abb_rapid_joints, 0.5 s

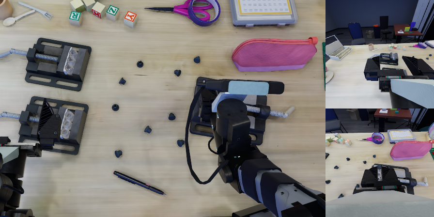R joints 16 75 14 33 15 8, 349 -192 84, 90 0 -44, 0 -100 -1, 15. L joints 0 0 1 -3 0 2, 261 244 182, 100 -1 -5, -1 -100 -5, 97. Camera 8 -2 859, 33 -7 -94, -1 -100 7
T_ROB_R: MoveAbsJ [15.9,75.2,14.4,33.0,14.6,8.0], vmax, fine, tool0;
T_ROB_R: g_MoveTo 14.9;
T_ROB_L: MoveAbsJ [-0.3,0.0,0.7,-3.3,0.3,2.4], vmax, fine, tool0;
T_ROB_L: g_MoveTo 96.6;

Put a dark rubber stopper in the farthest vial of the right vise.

T_ROB_R: MoveAbsJ [15.8,75.8,14.5,32.6,14.4,8.0], vmax, fine, tool0;
T_ROB_R: g_MoveTo 9.8;
